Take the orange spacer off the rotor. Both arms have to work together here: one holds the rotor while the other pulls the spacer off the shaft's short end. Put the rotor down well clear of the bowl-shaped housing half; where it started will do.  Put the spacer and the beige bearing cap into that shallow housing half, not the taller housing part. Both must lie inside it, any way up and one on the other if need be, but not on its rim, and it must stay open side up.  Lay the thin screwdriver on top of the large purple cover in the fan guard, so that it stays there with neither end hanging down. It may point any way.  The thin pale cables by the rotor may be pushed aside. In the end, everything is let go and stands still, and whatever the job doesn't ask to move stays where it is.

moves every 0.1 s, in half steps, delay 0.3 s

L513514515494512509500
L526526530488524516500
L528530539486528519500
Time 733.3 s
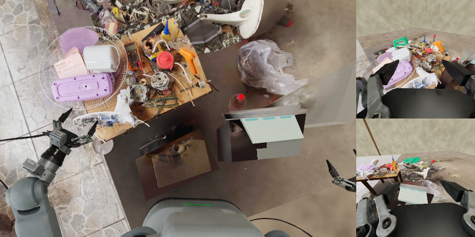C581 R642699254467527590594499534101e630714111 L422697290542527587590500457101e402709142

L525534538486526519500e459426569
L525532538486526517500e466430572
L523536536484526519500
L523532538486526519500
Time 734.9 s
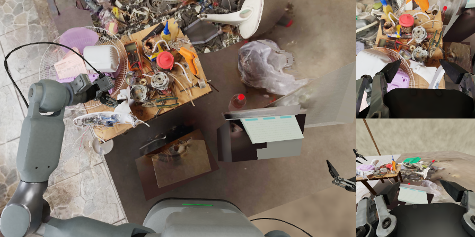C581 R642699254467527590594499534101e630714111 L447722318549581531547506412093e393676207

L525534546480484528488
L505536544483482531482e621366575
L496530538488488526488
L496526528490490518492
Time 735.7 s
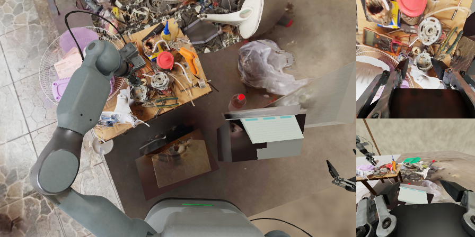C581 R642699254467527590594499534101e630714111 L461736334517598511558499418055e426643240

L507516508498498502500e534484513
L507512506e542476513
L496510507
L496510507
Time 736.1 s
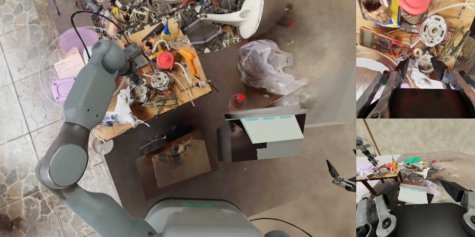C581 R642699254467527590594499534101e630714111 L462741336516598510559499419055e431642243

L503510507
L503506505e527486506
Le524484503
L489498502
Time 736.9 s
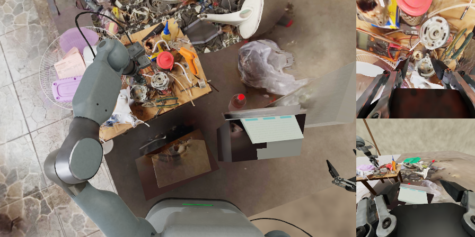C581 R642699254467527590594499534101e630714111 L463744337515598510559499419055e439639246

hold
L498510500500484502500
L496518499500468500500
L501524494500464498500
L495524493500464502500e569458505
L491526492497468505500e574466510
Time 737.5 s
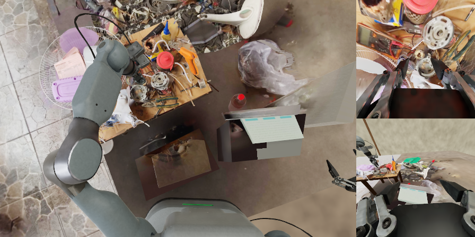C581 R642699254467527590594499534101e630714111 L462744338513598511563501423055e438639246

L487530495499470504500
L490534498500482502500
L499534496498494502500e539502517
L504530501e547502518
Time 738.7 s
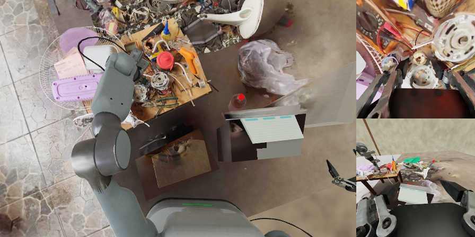C581 R642699254467527590594499534101e630714111 L463758338510598515587499450054e457634250

L502502502500500500460
L502500502500500500460
L502500502500500500465
L502500502500500500465
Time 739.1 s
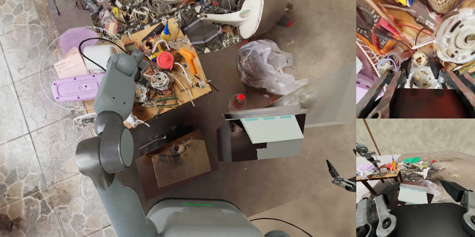C581 R642699254467527590594499534101e630714111 L462760338509598515587500450039e459635251

L502500500500500500465
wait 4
L503482503
L505462507
L500448508502504500490
L497446505502508500490
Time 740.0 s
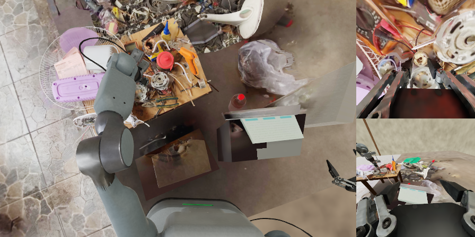C581 R642699254467527590594499534101e630714111 L463759338509598515587499450036e459635251

L495464493502518500490
L496478489502528500490e504484489
L494494478498532500490e498490491
L491498477500534500490
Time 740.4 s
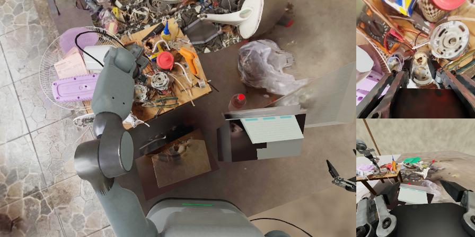C581 R642699254467527590594499534101e630714111 L463751338510598515584500446036e459632249

L494500478500534498490
L495500476500536500490
L495500476500536500490
L493498476498536500490e463502490
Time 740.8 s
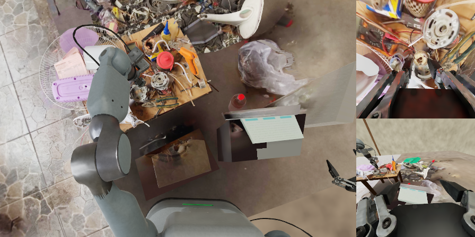C581 R642699254467527590594499534101e630714111 L462749335513598512568500427036e458630247

L492500478498534500490e457504491
L502498482501534496490
L502500482500536498490
L496504479500534498490
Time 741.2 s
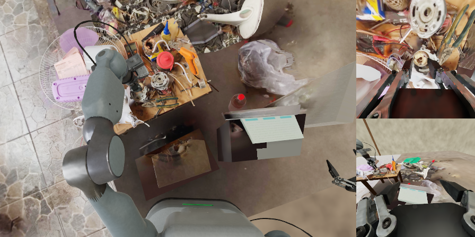C581 R642699254467527590594499534101e630714111 L460749329514599507545500411036e454629246

L496512481500526498490
L498520483498522500490
L500526490498512500490e481516504
L503526497e479516504
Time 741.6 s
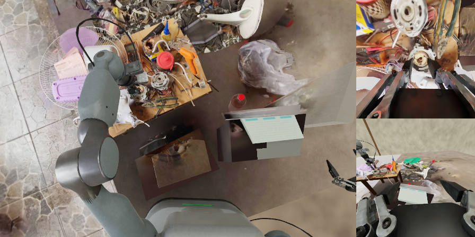C581 R642699254467527590594499534101e630714111 L460749326517598505523500403036e451629245

L504520501
L504518501
L502516498
L502514498
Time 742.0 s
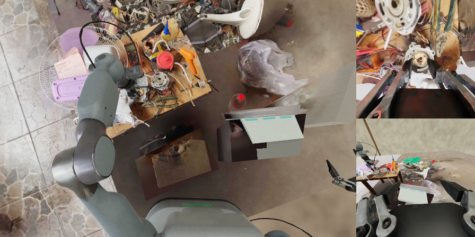C581 R642699254467527590594499534101e630714111 L459754324517598502515500401036e448632246

L502514498
L504516499
L504514499
L502506500500502500514
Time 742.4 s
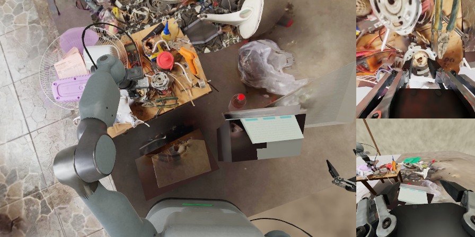C581 R642699254467527590594499534101e630714111 L460757324517598502515500401036e448633246

L502502500500500500508
L502500500500500500505
hold
hold
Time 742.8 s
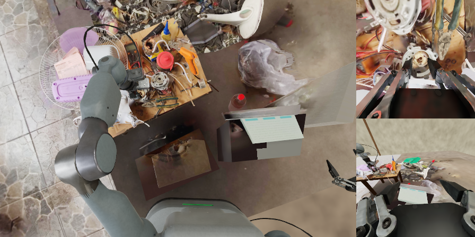C581 R642699254467527590594499534101e630714111 L460759324517598502514499401039e448634247

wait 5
R479508520498492500500 L498480500
R457516540498484500500 L498458500
R449520548498480498500e551450521 L498444502
R451520549498480498500e553438522 L500438502
R451528547494480499500 L502432500
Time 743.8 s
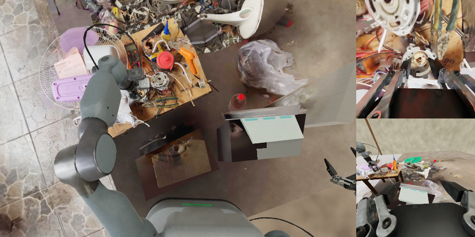C581 R639700256464528589592499538101e632712113 L460757324518598501514499401043e448633246

R451524547496482501500 L503428503504498499500e484474468
R453520547498482500500 L524444503505498495500e482478471
R453520547498480500500e552462554 L547462502506496491500
R453520547496480499500e553458558 L558472498506496491500
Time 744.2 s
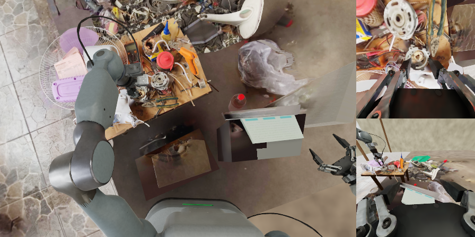C581 R628704267451530582586499551101e643704120 L461744323517598502514499401043e448628242

R476518527496490499500 L533482499503498495500
R476514527498490500500 L541490501504498493500
R463518539498484500500 L559494502506496489500
R453520545498482498500 L573492502508496490500
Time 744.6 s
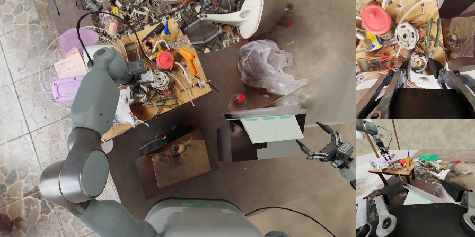C581 R618707276441531574578499563101e654698131 L469736324522597507517503401043e447624238

R473512529498490500500 L549494500506498493500
R473512531498488500500 L549500498506498493500e487502495
R462516541498482498500 L561504503508496490500e482506496
R453520545498480498500 L576506498507498487500
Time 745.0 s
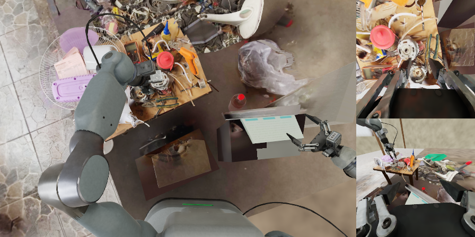C581 R610710283434533567571499570101e660694142 L480735325528595512519506402043e447623236

R475512529498488500500 L547504498504498493500
R475514529498488500487 L545512500503498495491
R462518541498484500487 L559518502508496491491
R453524545497480497491 L572522497508498490493
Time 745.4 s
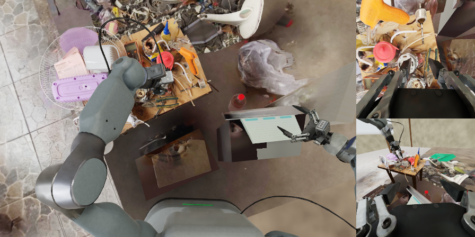C581 R602713290427534559562499578101e665689156 L492735326534592517522510403043e445623236

R475518529498488498500 L546516494504498493500
R477514530498488500487 L546518496504498493493e492516510
R463518539498482500487 L559520502506498491494e492520517
R455522546498478498491 L572526497506498489500
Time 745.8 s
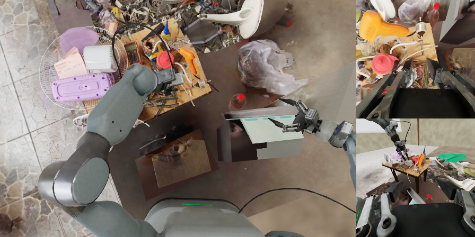C581 R594716297421535550553499585089e668683171 L503738327539589523525514404034e446624237

R477518532498488498500 L547518498504498493500
R478518536498488498487 L518510492
R462520543498480498487
R453522549498478498491
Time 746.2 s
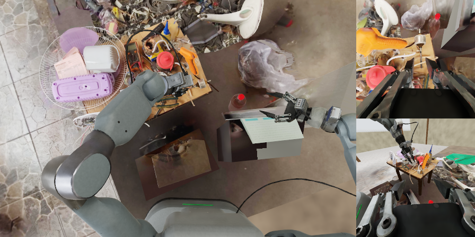C581 R586719304415536539541499591077e667679188 L515742328543585528528517405029e445627240

R460524553498480498485
R460524553498480498486
R463520549498482498491
R480514535498488498500
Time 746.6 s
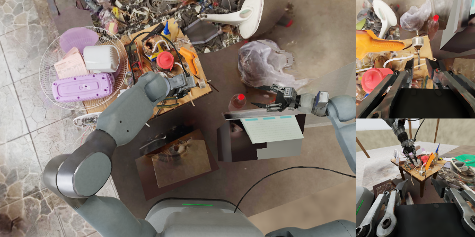C581 R578721311411537527529499596064e664676204 L516742327544585528528517405029e446628241

R485510530500492498487
R483510529500490498487
R478508524500490498491
R487508524500494500500
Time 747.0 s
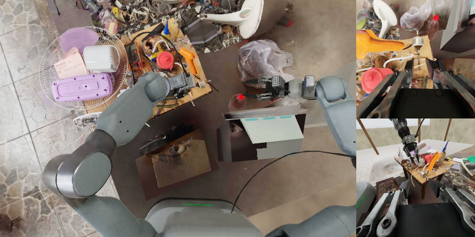C581 R570726320409539514515500599049e654675223 L516742327544585528528517405029e445628240

R490506518500494500500
R491506514
R493502513500498500500
R494504509500496500500
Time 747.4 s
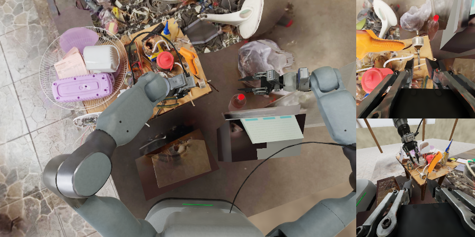C581 R566727324409540507508500600038e649676231 L516742327544585528528517405029e445628240

R494504509
R494502509500498500500
R494502507500496500500
R494502507
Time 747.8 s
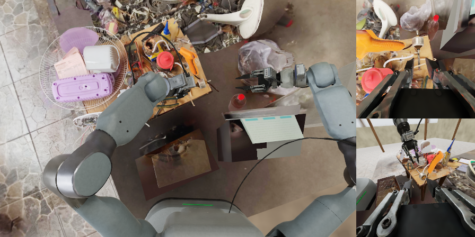C581 R564728326409541505505500600038e646677235 L516742327544585528528517405029e445628240

R499502506
hold
hold
hold
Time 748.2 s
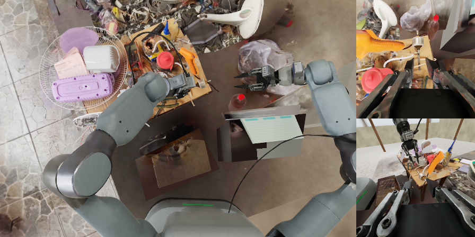C581 R563729327409541503503500600038e643677238 L516742327544585528528517405029e445628241

L510526508500498500500
L519548514500494500500
L520550511
L518538510
L517530514
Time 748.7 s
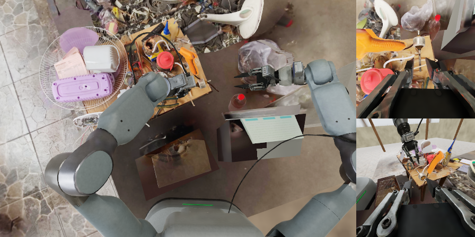C581 R563729327409541503503500600038e643677238 L516744329544585529529517406029e446628241

L516526510
L512520511e497524516
L509514508e491522512
L507512508
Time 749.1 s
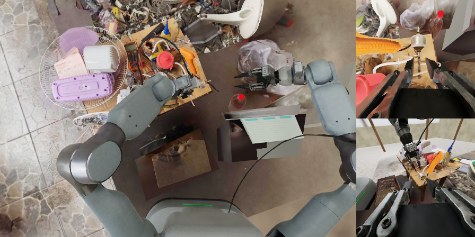C581 R563729327409541503503500600038e643677238 L520753330543585529530517406029e449634247

L507512508
L507512508
L509512506
L509510506
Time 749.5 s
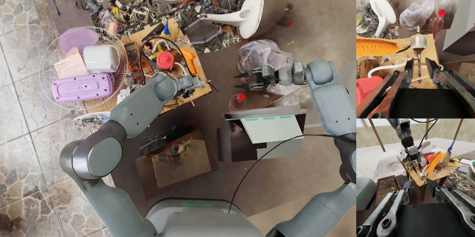C581 R563729327409541503503500600038e643678238 L522756332543585529531517406029e449637249

L505506503502500500471
L503502503502500500471e493508503
L504500499500500500483e491508502
L504500499498500500493
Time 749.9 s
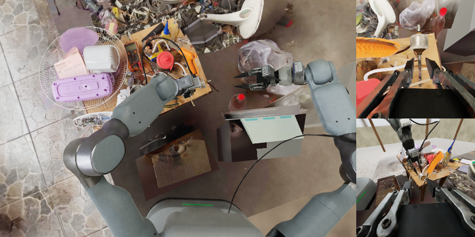C581 R563729327409541503503500600038e643678238 L523758332543585529530517406029e450638251

L502500498500500500493
L502500498500500500493
hold
hold
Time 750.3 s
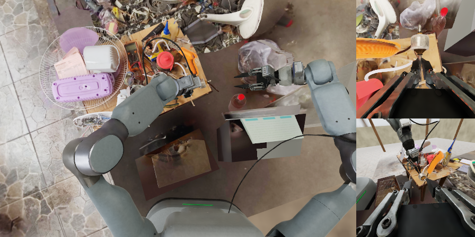C581 R563729327409541503503500600038e643678238 L523758333543585530531517406007e449639251

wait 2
L500486498500504498493
L501470496499508494493
R478510499 L496466499503516486493
R453520500 L493470503506522481493
R437528497 L487478501504524480493
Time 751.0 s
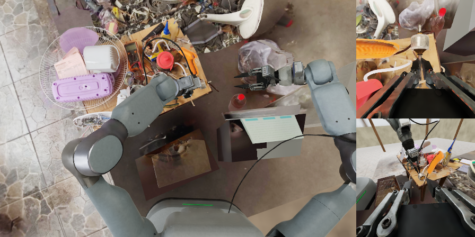C581 R563729327409541503503500600038e643678238 L523757331544585528529516406007e448639251

R437528497 L488480497503526478493
R441528498 L487480501505526478493
R444526496 L487480503505526478493
R466516497 L495484505503516486493
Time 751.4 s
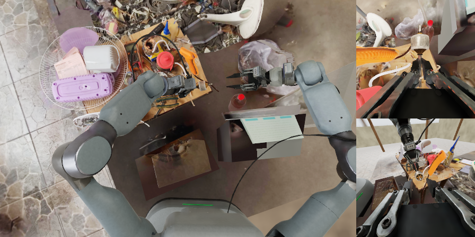C581 R554732328409540504504499600038e641679240 L523752329560577520514515402007e441642249

R470514496 L495492513
R469514501 L503492507
R466516497 L501494504
R480510498 L501496504
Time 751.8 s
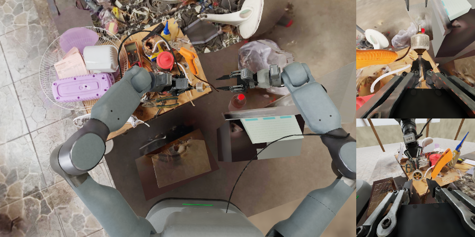C581 R545736328409540503504499600038e638680243 L521750328571570512501516401007e436648250

R486510499 L501496504
R484510499 L501494504
R484510499 L501494504
R486506497 L501494504
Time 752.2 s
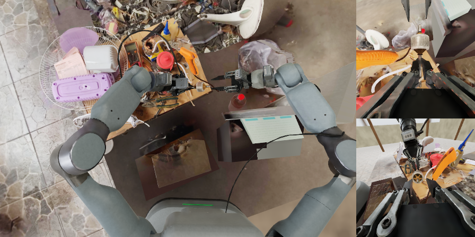C581 R540738328409540503503500600038e637681244 L521750329571570512501516401007e436648250

R488506499 L501494504
R490506500 L501494504
R490506500e492492507 L501494504
R492506500e492490507 L501494504
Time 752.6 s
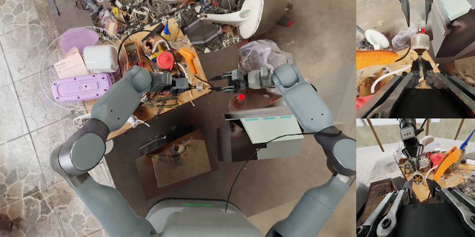C581 R537740328409540503504500600038e636681245 L521750328571570512501516401007e436648250

R496504501 L499496504
hold
hold
hold
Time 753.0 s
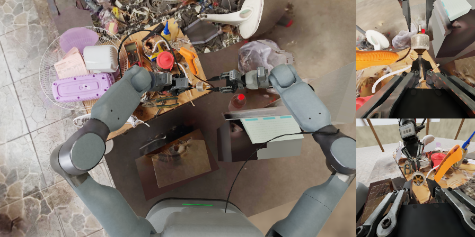C581 R535741328409540503503500600038e635681246 L521750329571570512501516401007e436648250

hold
R496504499500502500500
R495508497500504500500
R495512493
R497512493498504500500
R495512497
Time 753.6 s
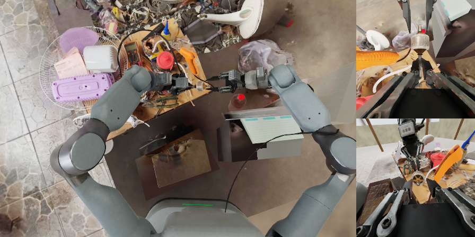C581 R535741328409540504505499600038e635681246 L521750329571569512501516401007e436648250

R493510494
R493508496
R497506497500500500462
R498506498500500500462
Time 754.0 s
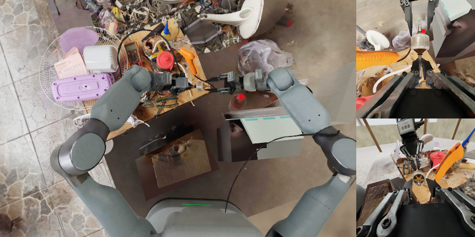C581 R534743328409540506507500600038e636681245 L521749329571569512501516401007e436648250

R501506496498500500473
R501504496498500498473
R500504498498500498473
R500504498
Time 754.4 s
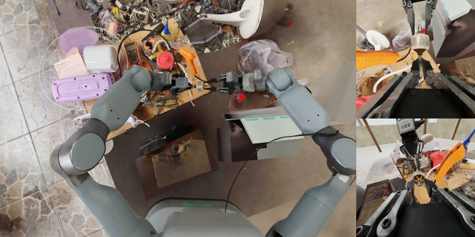C581 R533743328409540507507500600028e635681245 L521749329571569512501516401007e436648250

R500504498
R500504498
R500504498
R500504498
R500504498
R500504498
R500504498
R500504498
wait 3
R513496499
R525492497
R537486498
R539482500
